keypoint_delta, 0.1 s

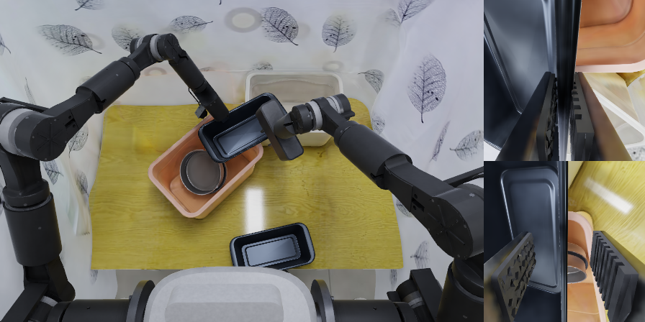R 60 877 386, -16 95 29, 48 33 -82, 36. L -68 907 464, 37 92 -14, -48 32 82, 7. Camera 1182, -1 94 34, 100 2 0

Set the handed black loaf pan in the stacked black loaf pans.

R505458492503501498498499506 L501498499504498495497502507
